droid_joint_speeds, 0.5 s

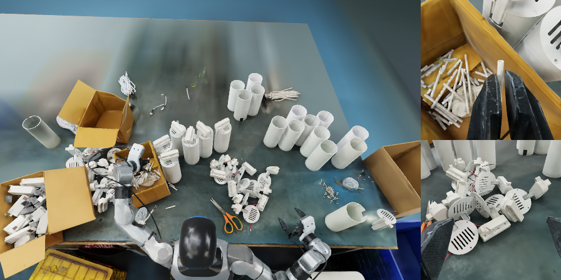R joints 29 -53 -76 -2 43 40 84, 167 -357 181, 84 46 -29, 46 -88 -6, 82. L joints -118 74 -84 41 -64 69 -52, 381 264 205, 61 -31 -73, -33 -94 12, 4. Camera -82 -12 1123, 54 -1 -84, 2 -100 3

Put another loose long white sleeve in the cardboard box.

[0.00, 0.00, 0.00, 0.00, 0.00, 0.00, 0.00, 0.00, 0.68, -0.77, 0.02, 0.75, 0.70, -0.37, 0.04, 1.00]
